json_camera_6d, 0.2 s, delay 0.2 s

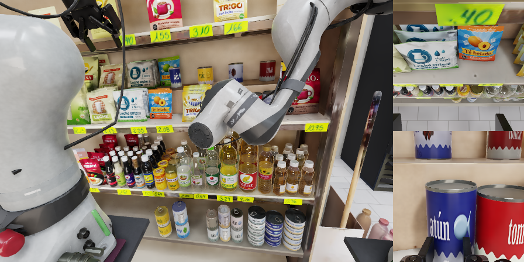R 156 -90 722, 43 -29 85, 90 8 -43, 31. L -272 -249 545, 18 63 75, 98 -2 -21, 88. Camera 242, -10 -92 -38
{"right": {"position": [0.156, -0.090, 0.722], "rotation": [-0.057, -0.952, -0.300, 0.902, 0.080, -0.425], "gripper": 0.031}, "left": {"position": [-0.272, -0.249, 0.545], "rotation": [0.116, -0.773, 0.623, 0.977, -0.024, -0.211], "gripper": 0.088}}

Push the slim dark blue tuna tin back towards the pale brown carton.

{"right": {"position": [0.155, -0.089, 0.722], "rotation": [-0.055, -0.953, -0.299, 0.901, 0.082, -0.427], "gripper": 0.031}, "left": {"position": [-0.272, -0.249, 0.545], "rotation": [0.116, -0.773, 0.623, 0.977, -0.024, -0.211], "gripper": 0.088}}
